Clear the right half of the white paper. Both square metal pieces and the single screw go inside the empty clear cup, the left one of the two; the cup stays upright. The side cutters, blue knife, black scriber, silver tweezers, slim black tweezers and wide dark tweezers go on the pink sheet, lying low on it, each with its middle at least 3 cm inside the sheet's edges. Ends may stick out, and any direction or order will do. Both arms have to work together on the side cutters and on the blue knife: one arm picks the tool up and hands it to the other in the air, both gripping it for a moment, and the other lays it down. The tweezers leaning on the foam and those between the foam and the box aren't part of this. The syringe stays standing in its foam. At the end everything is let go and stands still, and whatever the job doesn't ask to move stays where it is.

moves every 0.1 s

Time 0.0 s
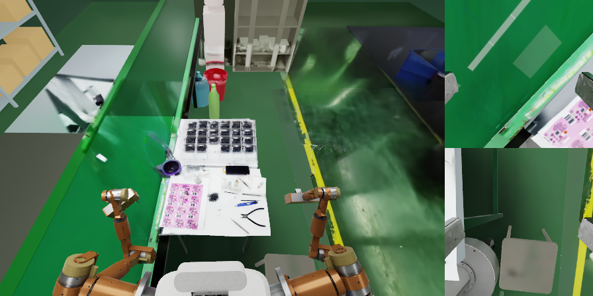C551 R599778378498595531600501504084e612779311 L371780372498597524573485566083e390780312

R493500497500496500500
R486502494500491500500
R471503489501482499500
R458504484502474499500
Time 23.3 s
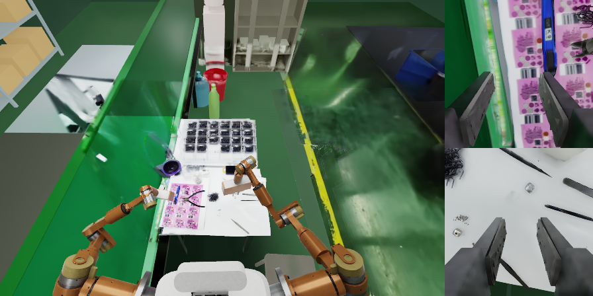C551 R518784392497600506594500535021e574759344 L411785389505595531598500482030e344757330

R529510502504460502500 L448481479489507502500
R528510502503460502500 L464487485492505502500
R528510501503460502500 L478492491495503501500
R528509501502461503500 L490497496
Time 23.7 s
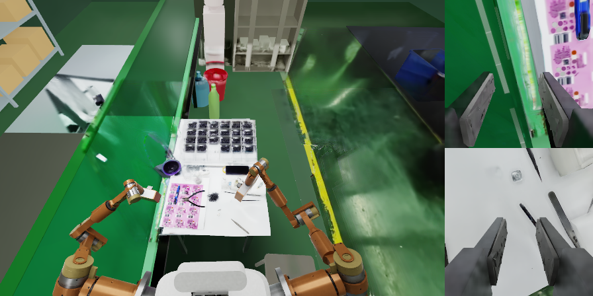C551 R530788392489599507555500584020e594761345 L397780383505598520597500476030e335753328

R528509501502460503500 L498500499e502504497
R527514501501462503500 Le505505498
R524519500500466503500e531501493
R514521500500479502500e517504491
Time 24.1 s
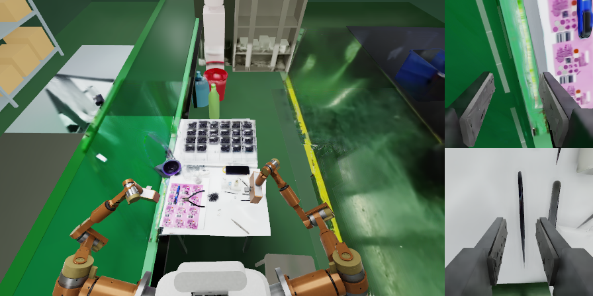C551 R540794393483599501504500600020e609761344 L397779383505598520597500476030e335754328

R505520500500493501500
R501511500
R500503500
hold
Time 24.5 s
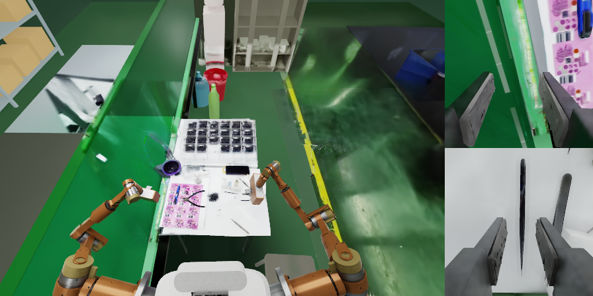C551 R541798393482598500501500600020e611762342 L397780383505598520597500476030e335754328

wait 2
R499507501
R499515501
R498518500
R497518500
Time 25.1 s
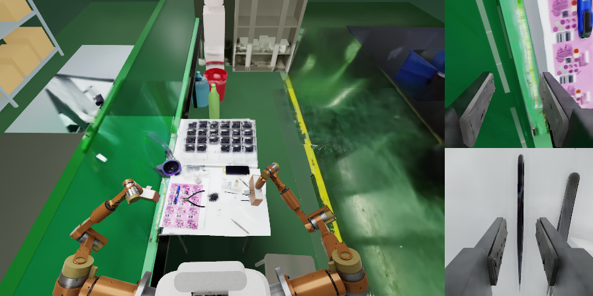C551 R540804393482598501500500600020e610763340 L397780383505598520597500476030e335754328

R498512500
R500505500
R500503500
R500503500
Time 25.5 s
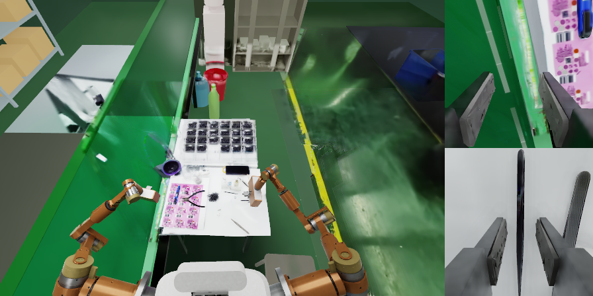C551 R540806393482598500500500600020e610764339 L397780383505598520597500476030e335754328

R500503500
R500503499
hold
hold
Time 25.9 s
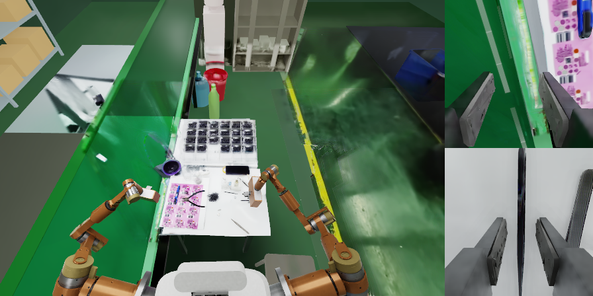C551 R540807393482598500500500600020e610764339 L397780383505598520597500476030e335754328

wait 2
R500501500
R500502500
R500502500500500500480
R501501500500500500480
R501501500
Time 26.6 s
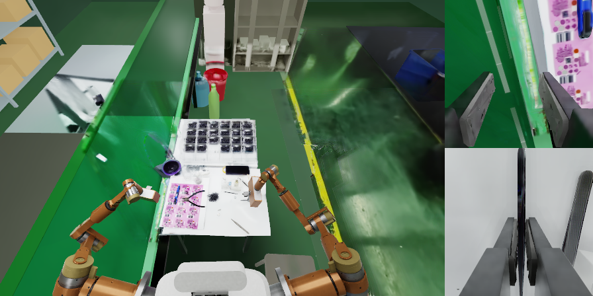C551 R539807394482598501500499600004e610765339 L397780383505598520597500476030e335754328

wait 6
R501492500
R502485500
R494471497
R486458496
